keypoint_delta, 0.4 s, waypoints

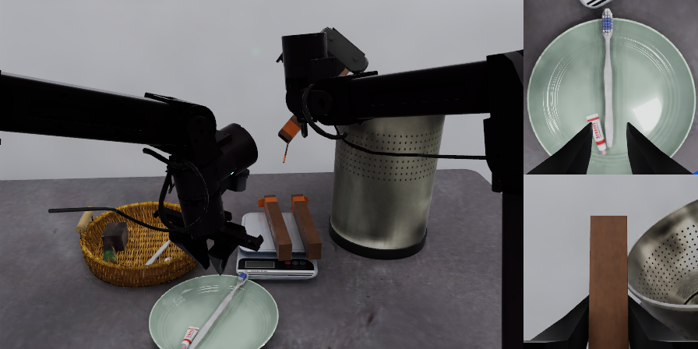R 119 209 825, 31 12 94, 76 56 -32, 24. L -73 427 590, 8 98 18, 87 2 -49, 25. Camera 545, 0 42 91, 100 0 0

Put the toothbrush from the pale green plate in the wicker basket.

R505482508518502495508495496 L516574536478505452469505454
